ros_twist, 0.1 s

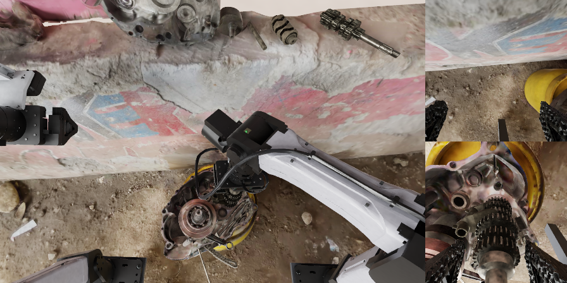R 209 -36 136, -10 9 -99, 10 -99 -10, 63. L 274 346 312, 44 -1 -90, 0 -100 1, 94. Camera 57 3 705, 44 3 -90, 3 -100 -2

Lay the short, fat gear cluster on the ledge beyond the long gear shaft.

right_twist: {linear: {x: 0.001, y: 0.001, z: -0.012}, angular: {x: -0.03, y: 0.04, z: 0.02}}
right_gripper: {position: 0.064}
left_twist: {linear: {x: 0.000, y: 0.000, z: 0.000}, angular: {x: 0.00, y: 0.00, z: 0.00}}
left_gripper: {position: 0.094}
